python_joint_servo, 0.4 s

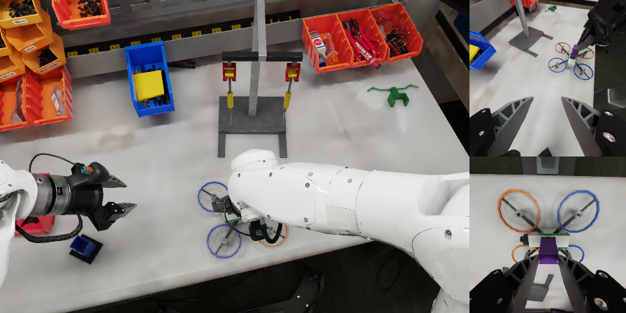R joints 67 -93 -54 -109 29 -22 35, 395 -1 97, 27 1 -96, -2 100 0, 29. L joints 0 -13 -18 -92 -36 36 -83, 432 246 169, 18 -59 -79, -95 -30 1, 46. Camera 85 87 916, 46 -10 -88, -22 -98 0
right.servo_j([1.170, -1.615, -0.941, -1.910, 0.511, -0.381, 0.612])
right.gripper.move(0.029)
left.servo_j([0.007, -0.234, -0.320, -1.608, -0.621, 0.626, -1.450])
left.gripper.move(0.046)

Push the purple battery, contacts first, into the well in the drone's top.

right.servo_j([1.162, -1.620, -0.943, -1.912, 0.506, -0.372, 0.604])
right.gripper.move(0.000)
left.gripper.move(0.047)
